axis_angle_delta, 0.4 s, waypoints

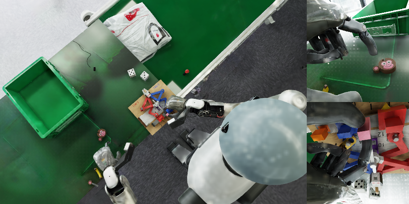R 300 18 75, 2 49 -87, 96 22 15, 12, tips 89 106 103, 39 131 130, 15 103 70, -4 109 76, -20 105 68. L 355 358 148, 17 -18 -97, -98 1 -18, 56, tips 98 -97 97, 41 -161 135, 15 -102 70, -3 -112 70, -17 -107 70. Camera 246 168 1236, 14 -12 -98, -68 -73 -1

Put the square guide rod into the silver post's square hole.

right position: 0.6 0.1 0.1; rotation: -0.05 0.99 0.12 0.7; gripper: 0.6; thumb: 0.0 0.0 0.0
left position: 0.0 -0.1 0.0; rotation: 0.57 -0.38 -0.73 0.5; gripper: 6.0; thumb: 0.0 0.0 0.0; index: 0.0 0.1 0.0; middle: 0.0 0.0 0.0
